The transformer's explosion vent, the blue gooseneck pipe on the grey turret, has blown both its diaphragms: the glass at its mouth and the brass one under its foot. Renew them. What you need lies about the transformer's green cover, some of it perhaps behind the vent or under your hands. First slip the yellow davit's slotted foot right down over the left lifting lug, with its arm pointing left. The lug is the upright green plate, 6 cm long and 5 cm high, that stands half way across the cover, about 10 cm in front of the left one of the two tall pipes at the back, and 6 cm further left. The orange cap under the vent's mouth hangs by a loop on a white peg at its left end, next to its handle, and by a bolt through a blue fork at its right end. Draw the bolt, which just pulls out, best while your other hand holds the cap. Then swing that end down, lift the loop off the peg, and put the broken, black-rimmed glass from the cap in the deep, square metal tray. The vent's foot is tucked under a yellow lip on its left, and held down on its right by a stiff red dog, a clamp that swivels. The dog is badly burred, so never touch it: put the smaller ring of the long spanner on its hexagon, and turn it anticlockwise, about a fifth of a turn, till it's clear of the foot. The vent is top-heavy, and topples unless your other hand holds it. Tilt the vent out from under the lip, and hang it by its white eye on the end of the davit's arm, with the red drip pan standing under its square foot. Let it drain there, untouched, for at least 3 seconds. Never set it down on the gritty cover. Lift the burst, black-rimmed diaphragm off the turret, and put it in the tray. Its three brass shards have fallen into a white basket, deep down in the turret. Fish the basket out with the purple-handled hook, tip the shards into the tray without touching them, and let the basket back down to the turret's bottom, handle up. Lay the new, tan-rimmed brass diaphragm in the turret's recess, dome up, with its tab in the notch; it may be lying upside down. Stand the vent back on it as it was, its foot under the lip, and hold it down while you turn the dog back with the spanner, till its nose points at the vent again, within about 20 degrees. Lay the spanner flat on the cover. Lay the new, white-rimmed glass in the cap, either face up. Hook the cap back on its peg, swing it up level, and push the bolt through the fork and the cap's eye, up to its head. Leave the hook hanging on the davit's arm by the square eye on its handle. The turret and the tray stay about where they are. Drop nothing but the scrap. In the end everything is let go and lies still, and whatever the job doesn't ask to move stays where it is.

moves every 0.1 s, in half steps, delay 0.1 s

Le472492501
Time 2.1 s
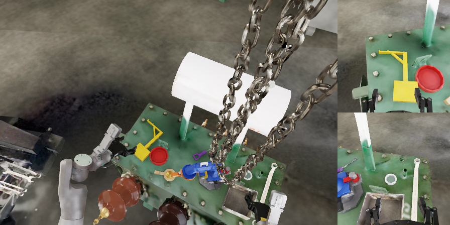C559 R589739301523557579596501471071e560731177 L458746358550559563578500438070e414737246

Le442480502
L497506497e431474505
L497506497e433470506
L497506497e434466508
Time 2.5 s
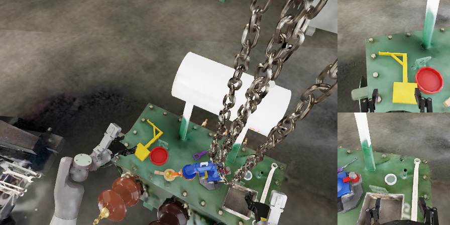C559 R589739301523557579596501471071e560731177 L459745358551558563578499438070e405733246

L497506497e437462509
L497508497e439460510
L497508499e441456514
L497506499e443452515
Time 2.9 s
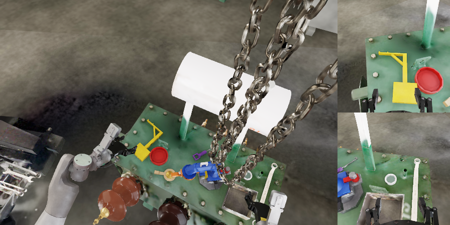C559 R589739301523557579596501471071e560731177 L459745358551558563578499438070e392726248

L497506497e446450516
L497506497e450448516
L497508497e454446519
L497508497e456442520
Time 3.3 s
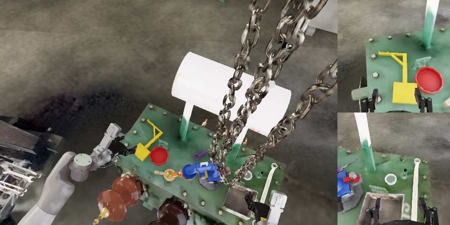C559 R589739301523557579596501471071e560731177 L459745358551558563578499438070e382716252

L497508497e462442522
L495506498
L495506498
L499504498
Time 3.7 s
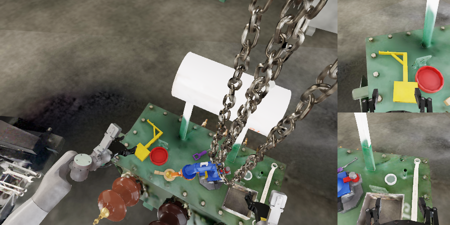C559 R589739301523557579596501471071e560731177 L459746358550559563578500438070e376707255

hold
hold
L515516509490502508465
L530532516479504517465
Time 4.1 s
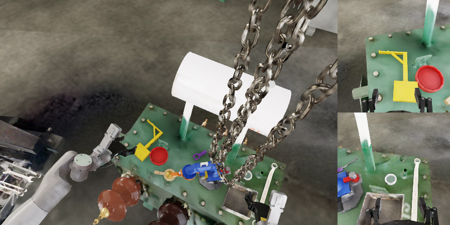C559 R589739301523557579596501471071e560731177 L459747358550561562578500437065e377707257

L539526525478504520476
L542522528480504519494
L546522527482504518500
L546524527480504519500e560496583
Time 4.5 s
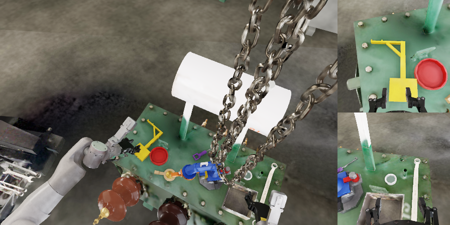C559 R589739301523557579596501471071e560731177 L465756361540578548576501436036e385709271

L531510517489504509500e528480558
L521506519491504510500
L520518516486502514500
L530516516487502510500
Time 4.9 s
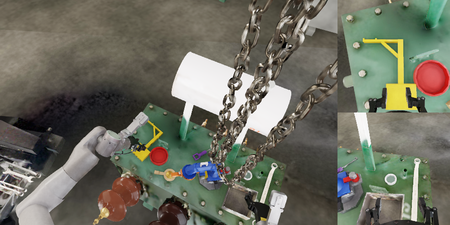C559 R589739301523557579596501471071e560731177 L470760364533586538575501434036e393708283

L514504514494502507500
L509504511496502506500
L510508509494502507500
L510508509494500507500
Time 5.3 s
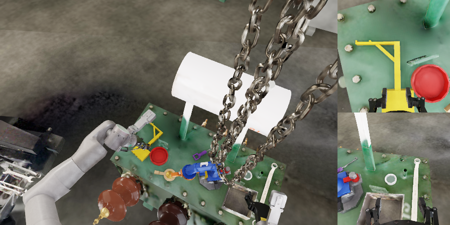C559 R589739301523557579596501471071e560731177 L474763365529590532574500433036e398704291

L510506509496500506500
L509506507496502506500
L509506505496502506500e514474524
L509504507495502504500
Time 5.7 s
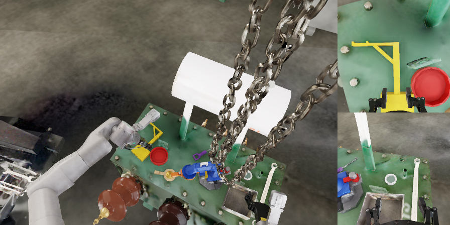C559 R589739301523557579596501471071e560731177 L476765366526592528573500432036e402700295

L504502509497500503500
L504500505
Le503488507
Le500488506
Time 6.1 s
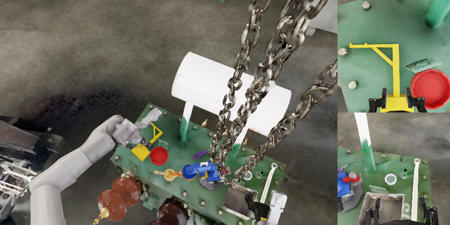C559 R589739301523557579596501471071e560731177 L477765367524593526573500432036e404698298

L497498503
hold
hold
hold
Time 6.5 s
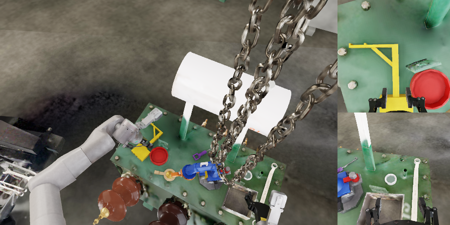C559 R589739301523557579596501471071e560731177 L477765367524593526573500432036e404697298

L502512506
L506524508
L509528505
L508518503e508480514
L505514502e504474516
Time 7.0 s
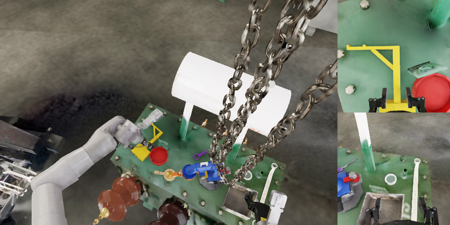C559 R589739301523557579596501471071e560731177 L478769368524593526573500432036e405697299

L495510509
L498512505
L503512503
L504512500e506486508
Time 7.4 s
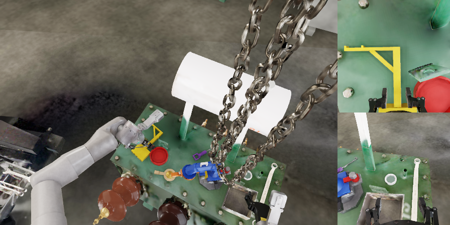C559 R589739301523557579596501471071e560731177 L478772369524593527573501432036e406694301

L503512501498502501500e506482510
L496506506
L500502504
hold
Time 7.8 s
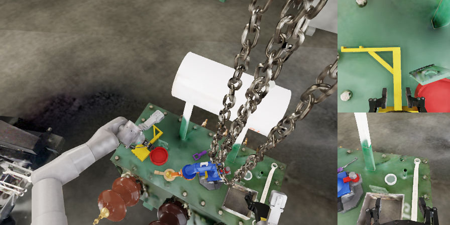C559 R589739301523557579596501471070e560731177 L478774369524594526573500432036e407692302

hold
hold
L502500499499500498464
L502500499499500498464
L500500500500500500476
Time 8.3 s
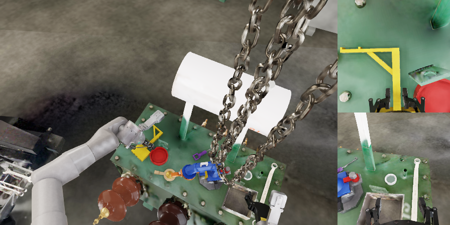C559 R589739301523557579596501471070e560731177 L479774369524594525573500432019e407692302

L498500501500500500486
L498500501500500500486
L498500501500500500486
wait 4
Re527488491
Re551476483
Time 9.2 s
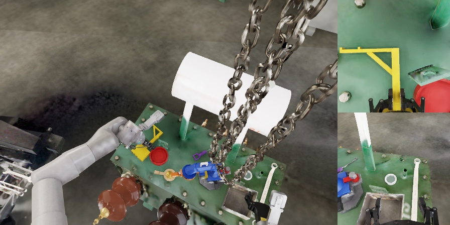C559 R588739301523557579596502471070e561730177 L479774369525594525573499431014e407692302

Re563468480
Re564464482
R504500498e566460486
R504500498e563456489
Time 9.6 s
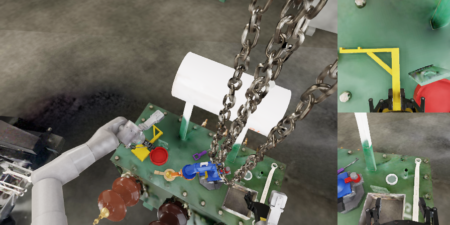C559 R588739301523557579596502471070e572724173 L479774369524594525573500431014e407692302

R504500500e562454492
R504500500e559452495
R506500500e558450498
R506498500e554446499
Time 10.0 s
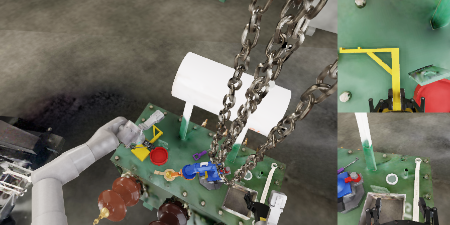C559 R588739301522557579596502471070e584715172 L479774369524594525573500431014e407692302

R506498500e553444502
R504498500e550442505
R506498500e545444509
R506496500
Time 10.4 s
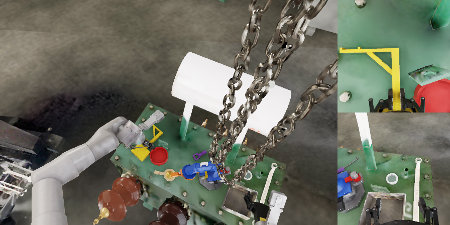C559 R588740301522558579596502471070e594705172 L479774369524594525573500431014e407692302

R506496500
hold
hold
hold
R471494503504496509469 L502470495503498497490
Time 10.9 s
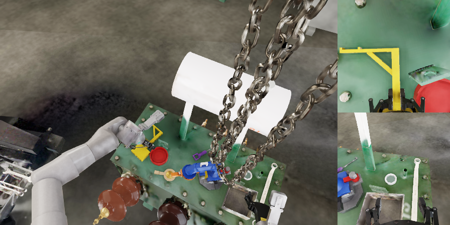C559 R589739301523557579596501471070e596702173 L479774369524594525573500431014e406692302

R441486505508490518469 L507442491505498491490
R427484506509488522480 L511424489506500489490
R456490503505494513500 L506452493503500492490
R454490504505492513500 L511454489507498486490
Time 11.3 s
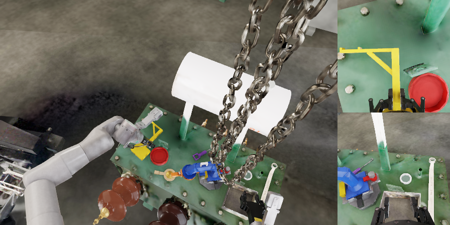C559 R578737302512556582597513477041e596702172 L479764368528592528574498432014e401690300

R439486504508490518500 L517444478511496480490e453474481
R426484505509488522500 L515436472512498478490e446470475
R456490503505492513500 L506462484506500489490
R456492503505494513500 L508462484505498487490
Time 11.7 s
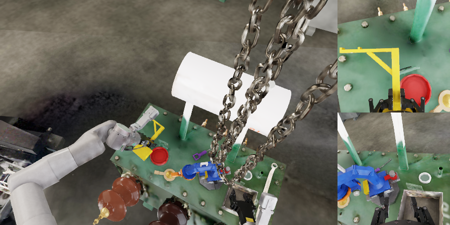C559 R567734302500552585596525484041e594704172 L482754364539585535574493434014e393686296

R438488506508490518500 L514448477509498481490
R421488509507488523500 L513438475512498478490
R452494505504492516500 L508462484507498486490
R449492508506492515500 L508462482507498486490
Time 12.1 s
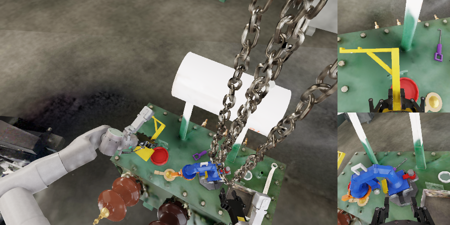C559 R556732304489548587593536492041e592707173 L484744361548578540574488434014e387683291

R439492514508492518500 L514448477509496481490
R427492517508490520500 L515440472511496478490
R452494514505494513500 L509460481507498486490
R452494515505494513500 L508460482507500486490
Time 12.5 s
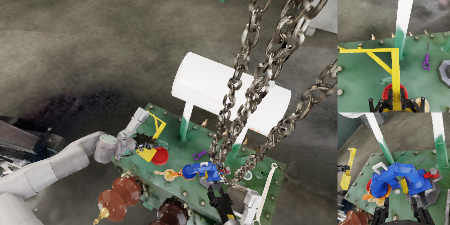C559 R544730306479542588588547499041e589712175 L486734357556568546574483435014e381680287

R439494521507492517500 L512448478509498481490
R427494524508490520500 L515440472511496478490
R451496518506494515500 L511460478507498486490
R455498521505494513500 L504486490
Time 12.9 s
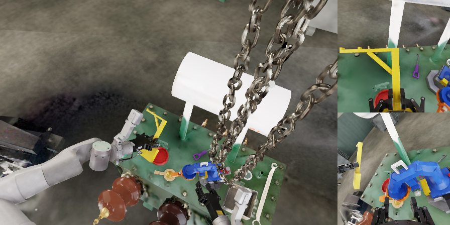C559 R533730310470535589582557506041e584718179 L489724353563558552573478436014e377677283

R442498526508494514500 L501496497
R431498531508492518500
R450498521505494513500 L502496499
R453498524505496511500 L504498498
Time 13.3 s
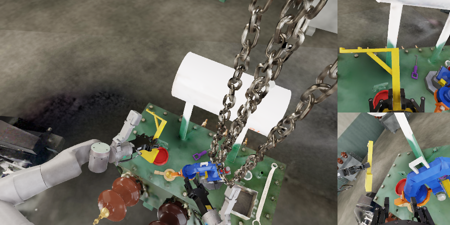C559 R522729314462527589575564512041e579723184 L488724352564557552573477436014e377676282

R441498531506494515500 L504498498
R432500535507492517500 L504498498
R456500525505496511500 L504498498
R453500524505496511500 L504498498
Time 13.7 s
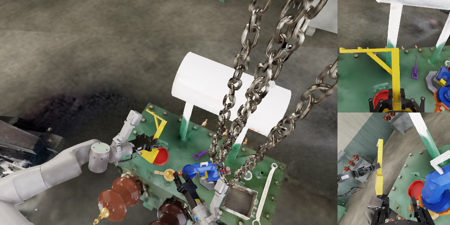C559 R511730320457520588569571518041e572727190 L489724352564557552573477436014e377676282

R441500531508494514500 L504498498
R434502534507492517500 L504498498
R454500525505494511500
R463500520504496509500
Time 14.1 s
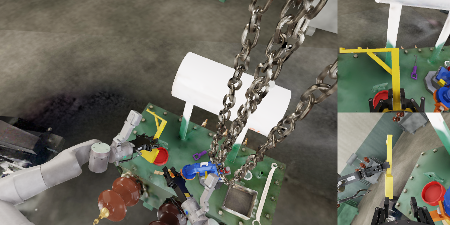C559 R500730325452512587561576523041e566730196 L489723352564556552573477435014e377676282

R465500519504496509500
R466502516503496507500
R474498515504498505500
R478498514502498506500
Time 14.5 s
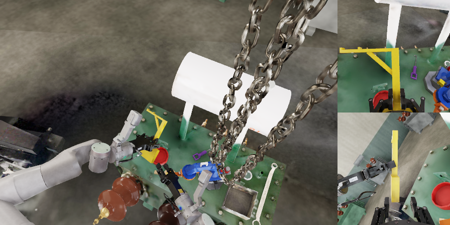C559 R494730329449507586556579527041e562731200 L489723352564556552573477435014e377676282

R480498510
R484498509502498504500
R487498505
R490500506502500504500
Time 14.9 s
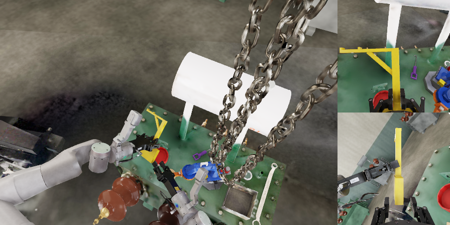C559 R491730330448505585553580528041e559732203 L489723352564556552573477435014e377676282

R487500505
R485502506503498503500
R491500504
hold
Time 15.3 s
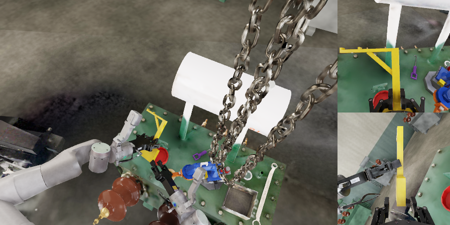C559 R488730331447503585551581529041e558732204 L489723352564556552573477435014e377676282

hold
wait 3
R497500514497500499500
R495500526
R494498528496502502500
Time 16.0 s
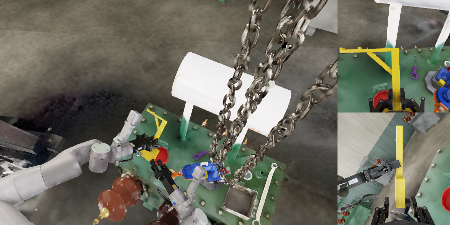C559 R488730333447503585552580529041e557732205 L489723352564556552573477435014e377676282

R497500525
R498500516
R499500513e509494516
R496500512e509492518
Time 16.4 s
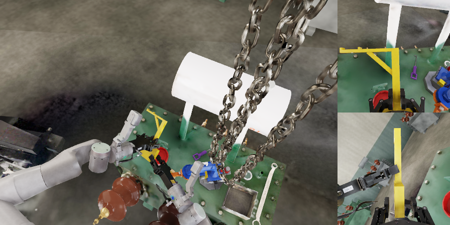C559 R487730337448504585551581528041e555732209 L489723352564556552573477435014e377676282

R495502513
R495502513
R493500509
R496500506
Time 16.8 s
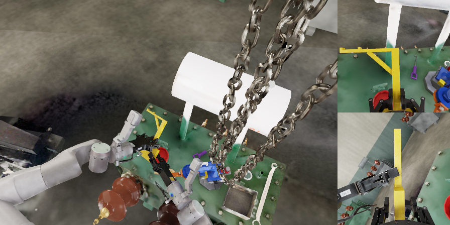C559 R486730340448504585551581528041e556731212 L489723352564556552573477435014e377676282

hold
hold
hold
hold
R499500498500500500460
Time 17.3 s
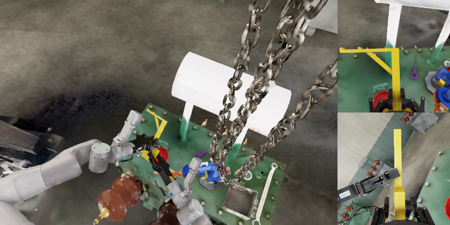C559 R486730340448504585551581528041e555731213 L489723352564556552573477435014e377676282

R499500498500500500460
R500500500500500500473
R502502499500500500482
R502502499500500500482
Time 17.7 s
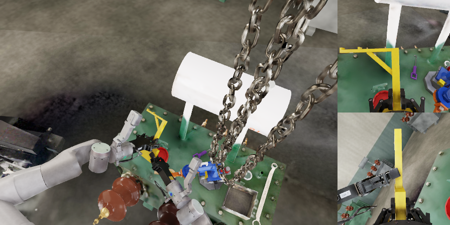C559 R485730340448504585551581528018e555731213 L489723352564556552573477435014e377676282

R502502499498500501482
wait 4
L498500501500500500522
L498500501500500500522
L500500500500500500519
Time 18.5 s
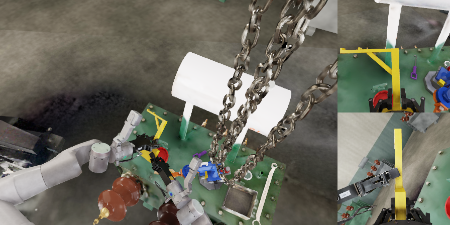C559 R486731340448504585551582527018e556731213 L489723352564556552573477435024e377676282

L500500500500500500505
hold
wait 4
L482484482498502501500
L464466465499502503500
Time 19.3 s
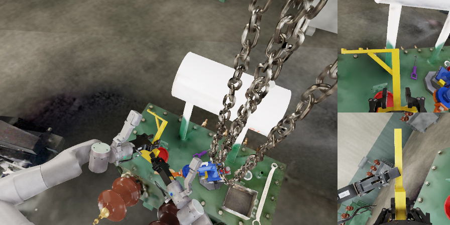C559 R486731340448505585551582527018e556731213 L488723351564557552573477435035e376676281

L464462470
L481472465500512511500
Re514494507 L494478455498520520500
Re515492509 L501470456498520520500
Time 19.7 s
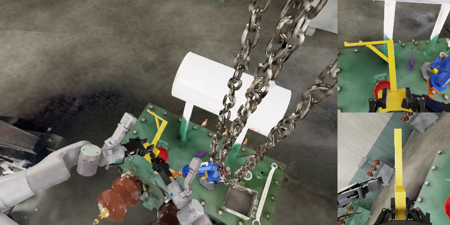C559 R486731340448504585551582527018e556730213 L483718344563562547570481431035e372670276

L504470457499522520500
L504480479529544529500
L507490495557566537500
L502500495565574542500
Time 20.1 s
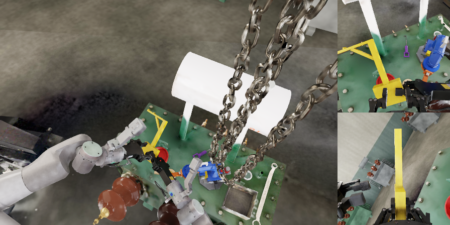C559 R486730340448504585551582527018e557730214 L483714338561568540553503415035e372670276

L501502493569580547500
Re512494508 L498506494573586552500
Re514494507 L495508493579592556500
L491510495584594561500
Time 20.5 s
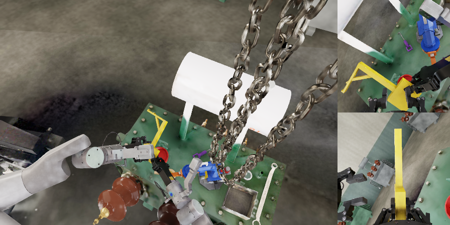C559 R486731340448504585551582527018e558729214 L484712338563566540504549413035e372670276

L489512494584594561500
L491512495580590558500
L492508497571580551500
L496504500563572543500
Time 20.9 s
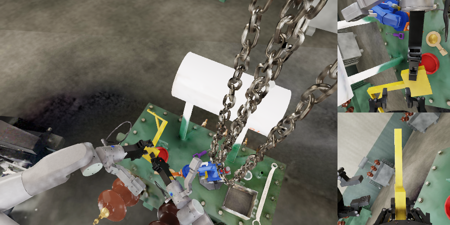C559 R486731340448504585551582527018e559729215 L484713337562568540438573471035e372669276

L498502501563570541500
Re509494507 L499502498563570541500
Re512494508 L501502497563572541500
R497492473512496493490 L500496485528548536500
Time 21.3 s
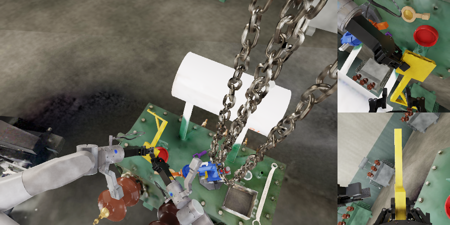C559 R486731340448504585551582527018e560728214 L483713337561568540422545543035e373670277

R496486443525492487490 L499492472495520535500
R494490433526490489490 L507476475493512529500e544534560
R498498442518492492490 L511476480494512522500e544528553
R499498455515494494490 L510486483494510518500
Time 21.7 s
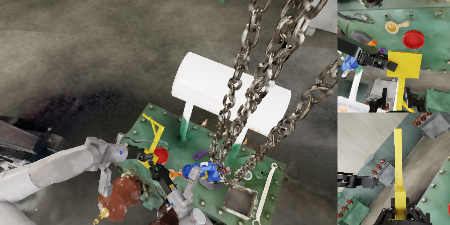C559 R485727331444495582554573542018e565728210 L482712332549582530422525558035e378673284

R497500473509496496490 L506492493498504510500
R497500477507496497490 L506492493497504508500
R496496476509496496490 L500496489496504510500
R499498477507496497490 L503494492498504510500e513476516
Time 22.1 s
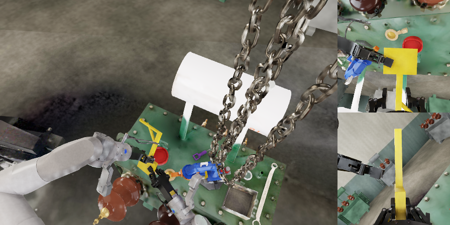C559 R485726325441490580555567549018e568728207 L483711329542587525423520560035e383674290

R499498481506498498490 L501496493498504510500e510470513
R498498484506498498490 L500492496499502507500
R496500484506498498490 L501494497500502504500
R498500486506498498490 L501496497498502505500
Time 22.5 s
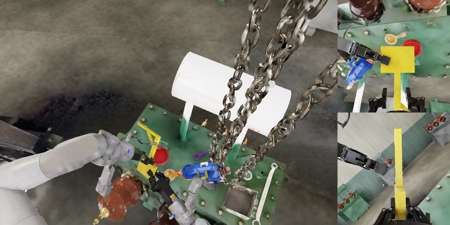C559 R484726321440487579556564553018e570727205 L483710328538590523423517562035e386671293

R498500486 L500498496499502507500e508476508
R498498486504498498490 L502498495499502507500e507470506
R498500490
R498502496
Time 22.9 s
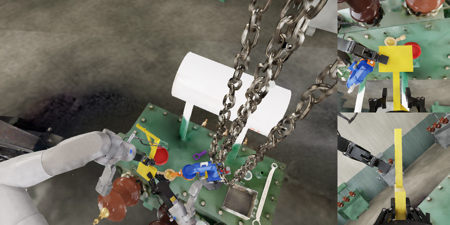C559 R484725319439486578556562555018e571727203 L483710326534592521423514563035e387667294

hold
hold
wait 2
L503512503
L506522504
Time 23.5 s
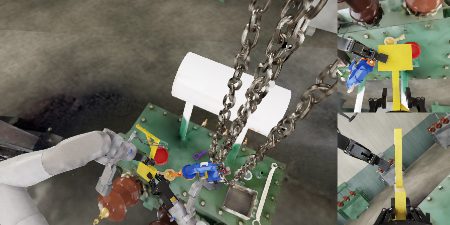C559 R484725319438486578556561556018e571727203 L483710327534592521423514563035e388667294

L506528500496500502500
L506524500e503486503
L504516500e503478501
L502508504
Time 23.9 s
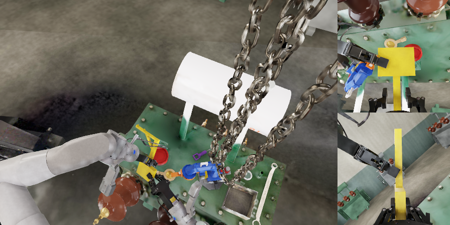C559 R484725319438486577556561556018e571727203 L485715327533592520423514562035e388667295

L502508504
L503510503
L504512500
L504514500e503484501
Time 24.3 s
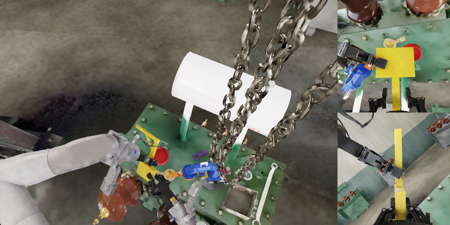C559 R484725319438486577556561556018e571727203 L485716328533592521423514562035e388665295

L504510498e502478499
hold
hold
hold
